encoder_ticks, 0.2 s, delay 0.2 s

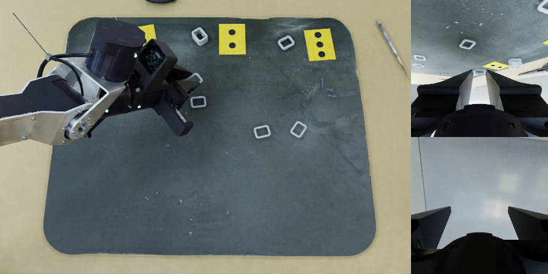R joints 22 2 0 3 32 -8, 233 -359 174, 98 -19 2, 19 97 -12, 88. L joints -40 104 53 10 11 9, 327 21 55, 44 -63 -64, 82 57 1, 19. Camera -7 -5 706, 35 0 -94, -1 -100 -1
2295,2067,2052,2079,2416,1958,88,1588,3232,2646,2167,2170,2155,19

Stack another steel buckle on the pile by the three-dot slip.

2295,2067,2052,2079,2416,1958,88,1568,3388,2849,2114,2188,2167,13
